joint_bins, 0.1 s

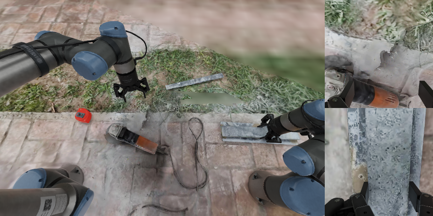R joints -66 -64 -153 -53 90 115, 260 -505 38, 0 0 -100, -100 3 0, 56. L joints -111 -97 -103 -83 82 -36, 370 151 176, -25 -7 -97, 26 -96 0, 87. Camera 72 11 744, 41 2 -91, 3 -100 -1

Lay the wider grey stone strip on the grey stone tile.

128 129 128 127 128 128 45 128 128 128 128 128 128 255
